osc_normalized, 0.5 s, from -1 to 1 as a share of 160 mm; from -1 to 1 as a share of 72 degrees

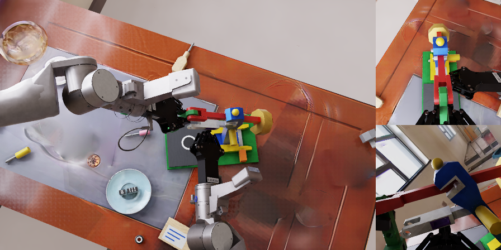R 446 27 151, 93 38 0, 27 -68 -68, 0. L 427 75 225, 27 -57 -77, -90 -43 0, 12. Camera 149 -37 1093, 29 11 -95, 35 -94 0

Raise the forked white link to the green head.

[0.007, -0.004, 0.012, 0.000, -0.002, -0.001, 1.00, -0.004, -0.002, -0.007, -0.067, -0.015, 0.013, 1.00]
